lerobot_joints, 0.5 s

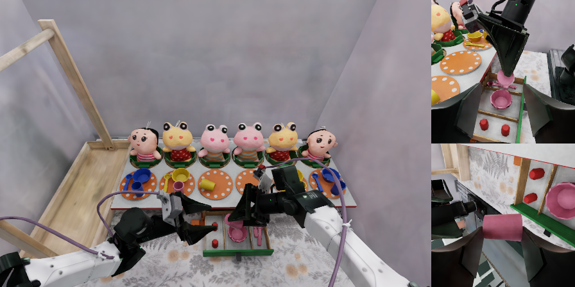R joints 16 71 55 -39 -41 31, 227 -110 185, 24 75 -62, 8 -65 -75, 50. L joints -43 76 26 59 32 -8, 213 -24 227, 25 -96 14, -97 -25 3, 60. Camera -68 -24 810, 70 -3 -71, -1 -100 3
{"right_j1.pos": 15.6, "right_j2.pos": 70.9, "right_j3.pos": 55.2, "right_j4.pos": -39.0, "right_j5.pos": -41.3, "right_j6.pos": 31.3, "right_grip.pos": 56, "left_j1.pos": -43.4, "left_j2.pos": 75.8, "left_j3.pos": 26.3, "left_j4.pos": 59.2, "left_j5.pos": 31.6, "left_j6.pos": -7.6, "left_grip.pos": 68}

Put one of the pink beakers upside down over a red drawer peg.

{"right_j1.pos": 15.0, "right_j2.pos": 71.8, "right_j3.pos": 57.3, "right_j4.pos": -34.6, "right_j5.pos": -48.8, "right_j6.pos": 34.4, "right_grip.pos": 8, "left_j1.pos": -43.4, "left_j2.pos": 75.8, "left_j3.pos": 26.3, "left_j4.pos": 59.2, "left_j5.pos": 31.6, "left_j6.pos": -7.6, "left_grip.pos": 68}
